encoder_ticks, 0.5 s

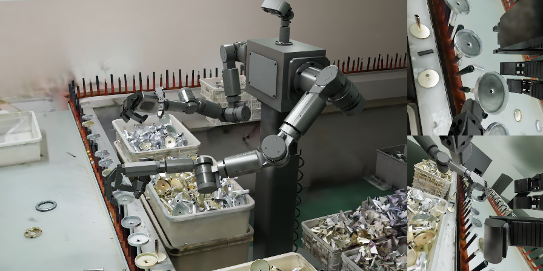R joints -93 104 -117 112 126 12 85, 532 -120 399, 11 92 -36, -98 16 11, 89, tips -59 -44 148, -86 -145 147, -62 -165 144, -6 -90 64. L joints -133 -85 -41 40 -81 23 -122, 686 205 224, 10 -1 -99, 96 27 9, 52, tips -57 79 131, -70 147 128, -38 151 127, -11 105 32. Camera 940 1680 986, -32 -88 -34, -94 34 0
990,3237,715,3321,3481,2181,3020,89,-59,-44,148,-86,-145,147,-62,-165,144,-6,-90,64,530,1082,1582,2501,1123,2311,659,52,-57,79,131,-70,147,128,-38,151,127,-11,105,32

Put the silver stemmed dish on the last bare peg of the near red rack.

990,3237,715,3321,3481,2181,3020,93,-59,-44,148,-86,-145,146,-62,-165,144,-6,-90,64,517,1068,1605,2448,1175,2333,584,46,-57,79,131,-70,147,128,-38,152,127,-11,105,32
